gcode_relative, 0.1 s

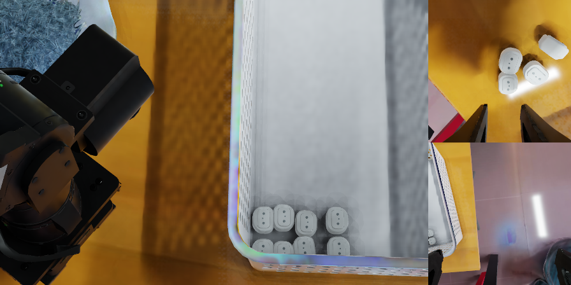R 273 -270 300, 45 1 -89, 2 -100 0, 90. L 161 166 44, -1 1 -100, 93 -37 -1, 26. Camera 25 -6 770, 33 10 -94, 29 -96 0

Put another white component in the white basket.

T2 G91 G1 X0.0 Y0.0 Z0.0 A0.0 B0.0 C0.0 S24.8
